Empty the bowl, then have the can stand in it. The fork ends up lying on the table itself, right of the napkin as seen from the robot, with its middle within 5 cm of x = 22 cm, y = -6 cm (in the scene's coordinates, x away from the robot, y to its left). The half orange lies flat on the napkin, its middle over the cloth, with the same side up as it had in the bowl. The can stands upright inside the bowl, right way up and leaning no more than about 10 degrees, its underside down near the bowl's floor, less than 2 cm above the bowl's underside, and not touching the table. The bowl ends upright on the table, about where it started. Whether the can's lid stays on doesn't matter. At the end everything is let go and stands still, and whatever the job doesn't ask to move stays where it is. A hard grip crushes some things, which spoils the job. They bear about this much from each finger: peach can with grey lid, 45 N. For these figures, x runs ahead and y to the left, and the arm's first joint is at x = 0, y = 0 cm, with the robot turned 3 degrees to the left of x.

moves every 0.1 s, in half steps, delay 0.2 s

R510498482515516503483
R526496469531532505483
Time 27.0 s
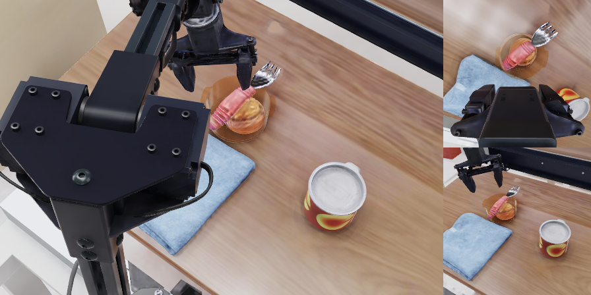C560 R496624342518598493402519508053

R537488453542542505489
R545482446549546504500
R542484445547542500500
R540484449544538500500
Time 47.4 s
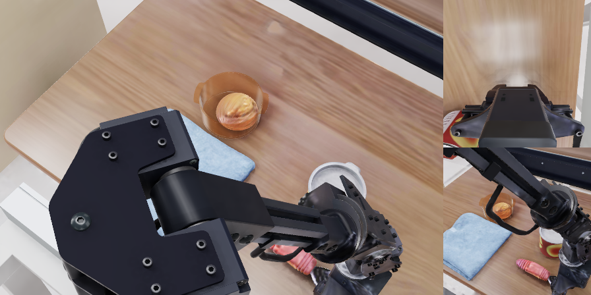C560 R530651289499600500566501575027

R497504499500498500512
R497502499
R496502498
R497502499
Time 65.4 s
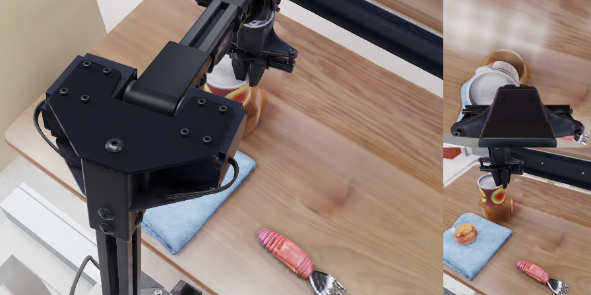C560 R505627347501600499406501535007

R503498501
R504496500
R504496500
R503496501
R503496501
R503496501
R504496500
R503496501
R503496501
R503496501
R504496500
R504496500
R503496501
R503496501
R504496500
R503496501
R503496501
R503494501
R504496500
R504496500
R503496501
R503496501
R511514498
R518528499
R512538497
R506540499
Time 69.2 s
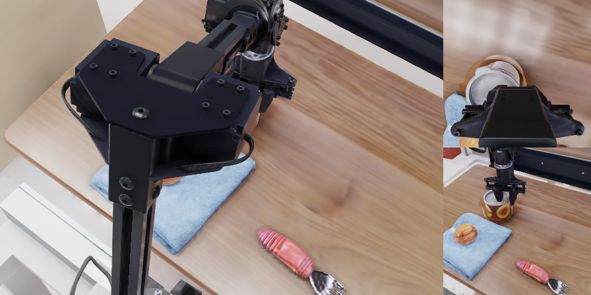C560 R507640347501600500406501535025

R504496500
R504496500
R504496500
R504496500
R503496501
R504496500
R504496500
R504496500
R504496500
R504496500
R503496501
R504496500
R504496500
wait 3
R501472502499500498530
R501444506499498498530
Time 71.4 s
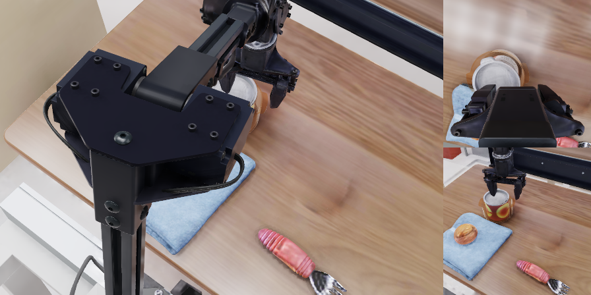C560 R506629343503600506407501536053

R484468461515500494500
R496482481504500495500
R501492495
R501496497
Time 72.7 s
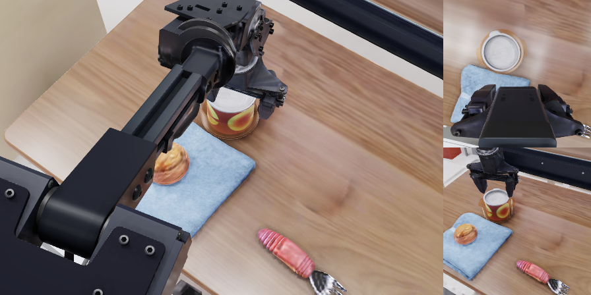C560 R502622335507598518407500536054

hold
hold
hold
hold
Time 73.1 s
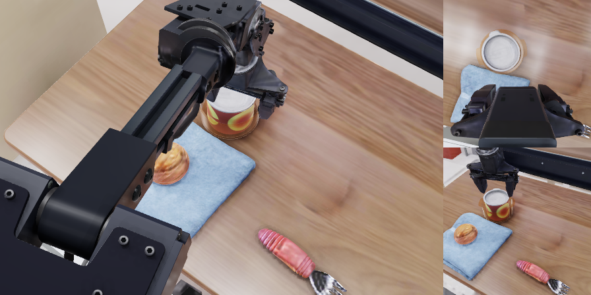C560 R502622335507598518407500536054

hold
hold
hold
hold
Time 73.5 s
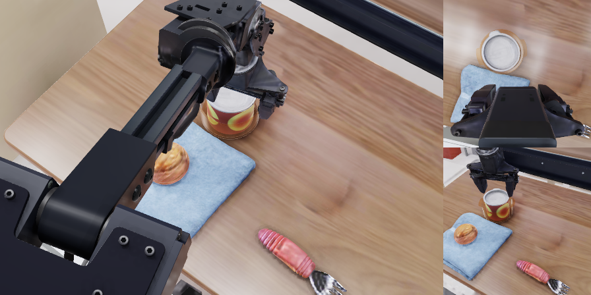C560 R502622335507598518407500536054

done
